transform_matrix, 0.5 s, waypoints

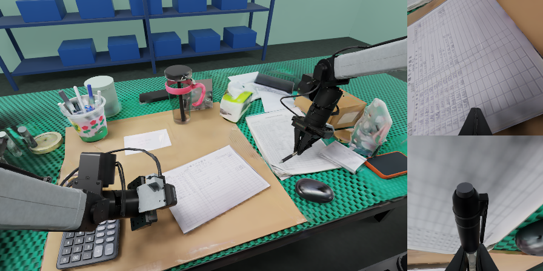R 349 -292 51, -14 36 -92, -95 -30 3, 9. L 287 108 50, 21 -83 -53, -91 4 -42, 0. Camera -48 128 512, 74 -23 -63, -30 -96 0
right matrix: 0.266 -0.954 -0.142 0.349 -0.884 -0.300 0.359 -0.292 -0.385 0.030 -0.922 0.051; gripper: 0.009
left matrix: -0.365 -0.908 0.205 0.287 -0.563 0.040 -0.826 0.108 0.742 -0.417 -0.525 0.050; gripper: 0.000

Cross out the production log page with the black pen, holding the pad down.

right matrix: 0.272 -0.955 -0.119 0.356 -0.883 -0.297 0.363 -0.293 -0.382 0.006 -0.924 0.064; gripper: 0.000
left matrix: -0.369 -0.906 0.207 0.287 -0.562 0.040 -0.826 0.108 0.740 -0.421 -0.524 0.050
